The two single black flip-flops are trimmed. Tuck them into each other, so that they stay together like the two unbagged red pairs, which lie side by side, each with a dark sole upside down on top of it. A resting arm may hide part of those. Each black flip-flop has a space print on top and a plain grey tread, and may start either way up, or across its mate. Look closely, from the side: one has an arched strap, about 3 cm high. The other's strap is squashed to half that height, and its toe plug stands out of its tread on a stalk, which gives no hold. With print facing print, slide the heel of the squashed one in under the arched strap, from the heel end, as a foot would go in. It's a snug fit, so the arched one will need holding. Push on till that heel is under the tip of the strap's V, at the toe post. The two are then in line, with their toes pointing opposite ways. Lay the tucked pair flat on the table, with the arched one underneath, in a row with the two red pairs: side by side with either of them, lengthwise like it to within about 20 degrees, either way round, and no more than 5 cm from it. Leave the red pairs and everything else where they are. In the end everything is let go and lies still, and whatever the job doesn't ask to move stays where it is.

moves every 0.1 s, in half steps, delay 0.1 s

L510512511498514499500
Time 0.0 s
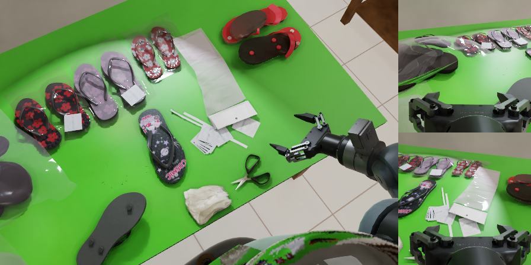C568 R550706336439560552566502575103e631655214 L412701251475557578596504528104e499668135

L518522521495526497500
L520534527493536496500e390482464
L525538531492542495500e371478467
L529546526489542495500
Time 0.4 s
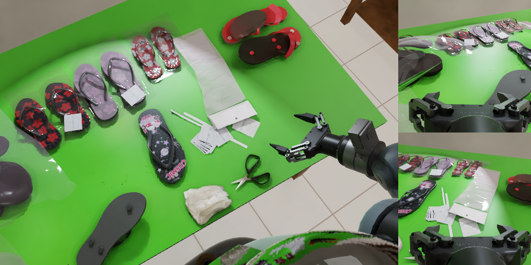C568 R550706336439560552566502575103e631655214 L417707256497561579600502502104e483666132

L528542527492542495500
L530542524492544495500
L529542521491544496500e376476515
L534540517491542496500e381474523
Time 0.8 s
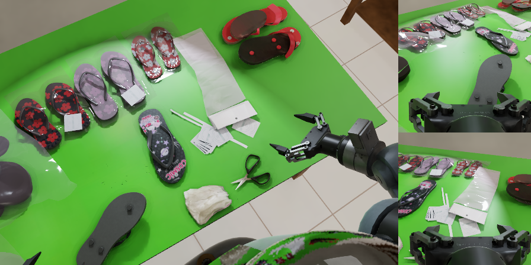C568 R550706336439560552566502575103e631655214 L425715262524566572595498470104e458663133

L535540513490542493500
L531538511492538495500
L525534509492534497500
L520524506495524497500
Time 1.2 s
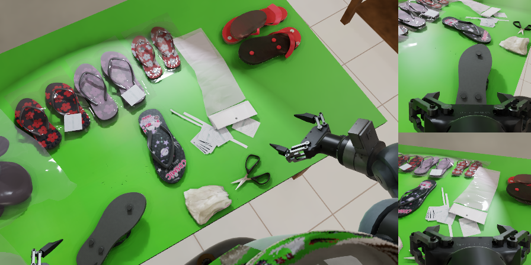C568 R550706336439560552566502575103e631655214 L433722264546568557582492444104e438659139

L508516505497514498500
L504510500498508499500
hold
hold
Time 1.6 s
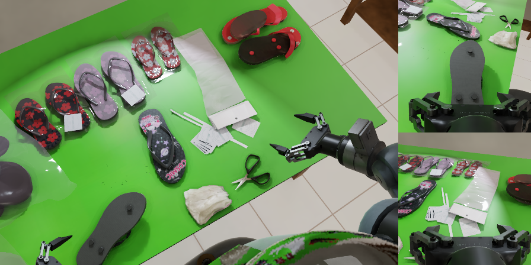C568 R550706336439560552566502575103e631655214 L434724265550568553578491438104e432659143

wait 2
L507516507500500500489
L515530514499500502489
L520542520500500500492
L521546523
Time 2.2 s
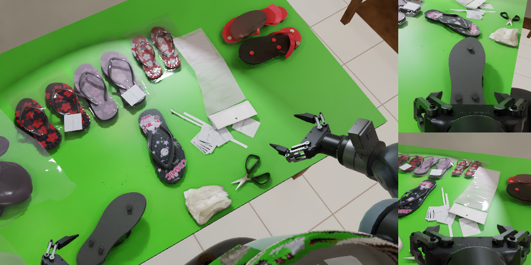C568 R550706336439560552566502575103e631655214 L437729267550569553578491438093e433661144

L519540519
L514528516
L507518512
L506512506
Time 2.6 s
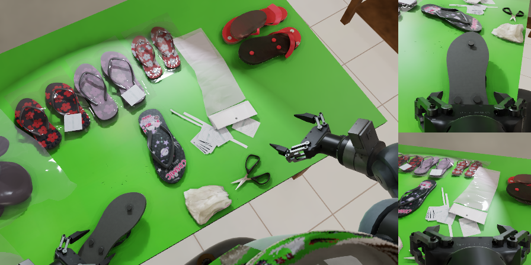C568 R550706336439560552566502575103e631655214 L440736270550569553578491438093e433665147

L502504504500500500460
L501502503500500500460
L499500502500500500460
L500502500500500500460
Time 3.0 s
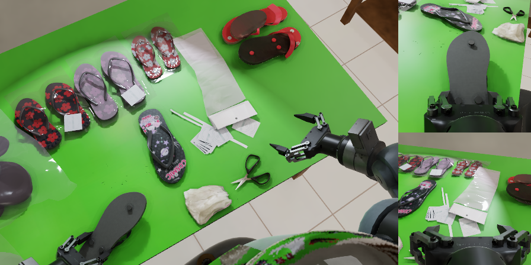C568 R550706336439560552566502575103e631655214 L440736271550569553578491438064e433666148

L500502500500500500460
L498502499500500500460
L498502499500500500460
hold
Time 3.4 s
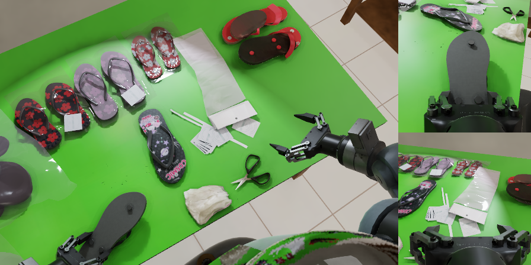C568 R550706336439560552566502575103e631655215 L440736271550569553578491438063e433665148

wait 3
R484496492493494503500 L500474500
R468494484484490506500 L500448500
R454488482480486509500 L507426512517506511490
R448486481478482508500e551486583 L514424516529510521490
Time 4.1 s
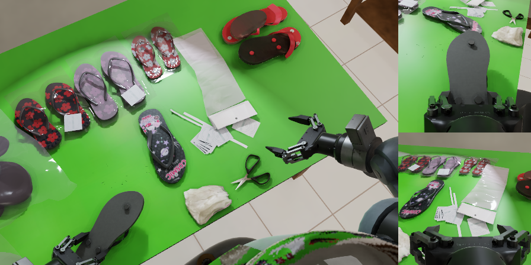C568 R544705332433562541560513579103e635655222 L439728271548568555577496437063e434663145

R446486480477482509500e555478595 L519442515534512524490
R449494472476482508500 L519454519538512527490
R449492476476482508500 L520464517537512524490
R449490476477482506500e551440623 L520462517537512524490
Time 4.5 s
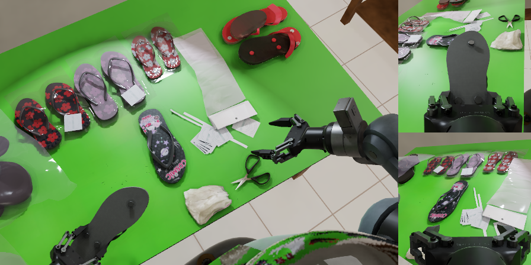C568 R533702328425562523549530582103e643652239 L441720274542562566571524433063e440661139

R451494476477482506500e535446620 L517464518536512526490
R451496473474482507500 L517462518538512527490
R450494477476482508500 L516460520539512525490
R449492479477482509500e501462613 L517462518537512524490
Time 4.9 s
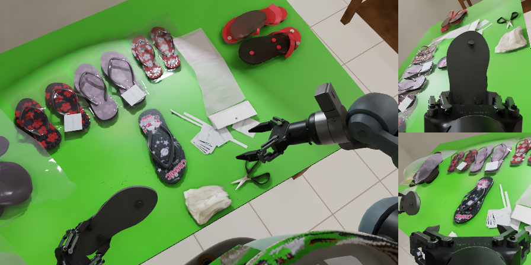C568 R521699321419558498534550580103e649641266 L444712278537548580555558440063e450663135

R449492479476482508500e495446623 L514462519536510526490
R452494479477482506500 L514462519537510524490
R451492480477482506500 L514462519539512525490
R449492479476482508500e460440624 L511466516536510526490
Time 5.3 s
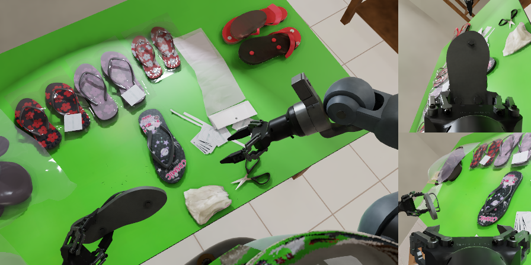C568 R509697314417550476519567572103e646636288 L447706282536532587535582455063e458667135

R449490484478484508500e458518576 L510464518537510524490e515516510
R450492485477484506500e456582536 L509462520539512525490e447472494
R440482483475484513500 L512468515536512526490
R443484485476484511500 L516470513534512524490
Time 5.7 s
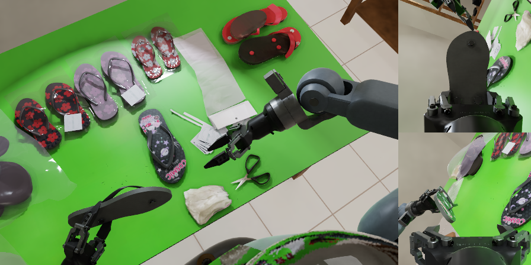C568 R500695309418540460508578562103e639639302 L449699285538517591517595475063e457668136

R446488484477482509500e438508577 L515468514535512523490e453494515
R446488484477482509500 L512466515537512524490e460506522
R444488483477484509500 L511470516536512526490
R445490481477484509500 L510468518537512524490
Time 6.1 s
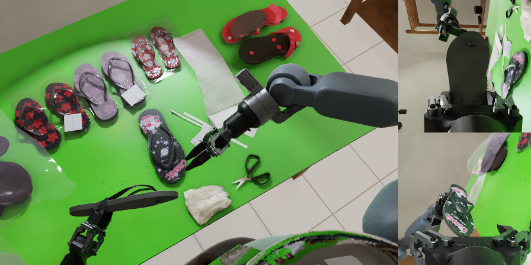C568 R487691303422523441492589544103e624644317 L453692288546499589494600504063e447667140

R450492485478484508500 L508468517532510521490e453502529
R455494488481486507500e432506547 L505472515529508518490e437484524
R470496495488492504500 L507482507519508515490
R481500497492494502500 L506488506513504509490
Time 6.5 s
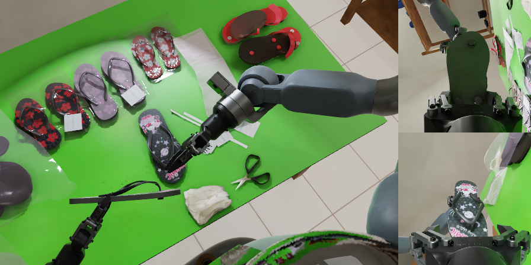C568 R478689300428510431484594531103e612647325 L454687291553488584481595525063e440668145

R491500499 L502490504507502504490e474486507
R496502500e493492507 L501492503e475484503
Re498490506 L502496501
L502496501
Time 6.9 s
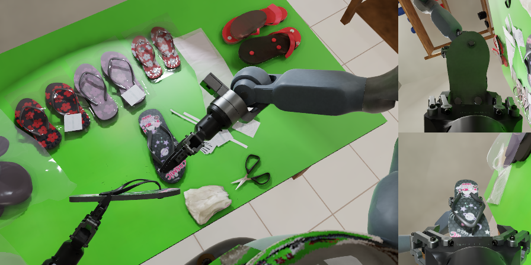C568 R477689299429508430483594528103e609647327 L454687291554488583479594527063e437667146

L502494501
L502494501
L502494501
L502494501
L502494501
L502494501
L503496499
L500496500
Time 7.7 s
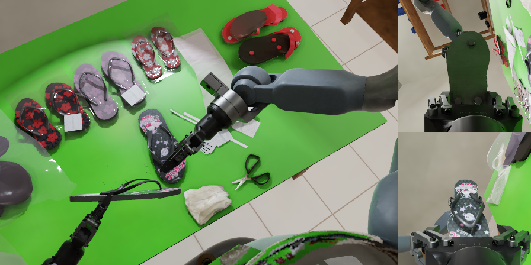C568 R477689299429508430483594528103e609647327 L454686291554487583479594528063e437667146

hold
hold
R488504478499500502500
R476510456498500503500
R472510439
